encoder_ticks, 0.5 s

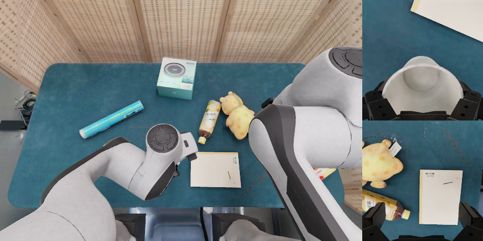R joints -1 -42 0 -154 -1 112 44, 326 -259 307, 0 -1 -100, -100 0 0, 85. L joints -14 -14 -27 -164 -12 152 -6, 282 25 116, 2 0 -100, -94 -35 -2, 65. Camera 152 -15 855, 37 0 -93, -1 -100 0
2038,1574,2043,298,2039,3324,2548,85,1887,1889,1736,184,1912,3775,1979,65

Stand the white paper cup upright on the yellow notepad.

2038,1574,2043,298,2039,3324,2548,85,1893,2008,1649,293,2006,3767,1796,65
